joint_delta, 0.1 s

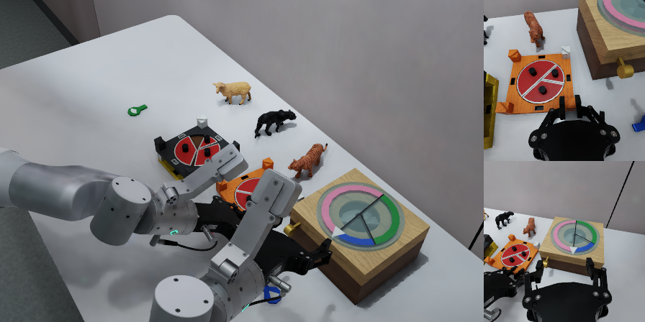R joints -3 28 -2 -117 28 41 4, 511 -228 154, 89 28 -37, 30 -95 2, 71. L joints -29 -4 57 -75 -52 25 60, 524 -87 33, 82 -7 -57, -9 -100 0, 16. Camera 203 -529 717, 41 58 -70, 82 -57 0

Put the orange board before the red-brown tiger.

L499500502508504494496484
